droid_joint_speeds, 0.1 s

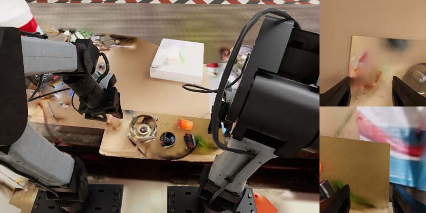R joints -24 88 43 -54 -15 -23, 193 -200 24, -2 30 -95, -5 -95 -30, 50. L joints -1 85 43 -45 16 -4, 230 109 33, 5 -27 -96, 3 -96 28, 49. Camera -134 -47 580, 59 3 -81, 3 -100 -1

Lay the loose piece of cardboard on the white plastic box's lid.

[-0.80, 0.04, -0.06, -0.38, -0.32, -0.89, 0.45, 0.87, -0.30, -0.32, -0.32, 0.52, 0.94, 0.45]
